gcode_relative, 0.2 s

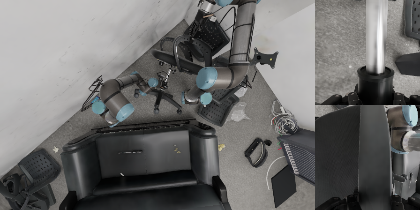R 435 -298 682, -62 30 -73, -75 7 66, 47. L 146 -135 290, -8 -41 -91, -51 -77 39, 48. Camera 87 3 1529, -11 -4 -99, -8 -100 5

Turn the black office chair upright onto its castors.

T1 G91 G1 X-5.3 Y0.7 Z9.4 A-0.5 B-1.1 C-0.8 S8.2
T2 G91 G1 X5.0 Y0.3 Z2.9 A-0.4 B-1.1 C-1.1 S8.2
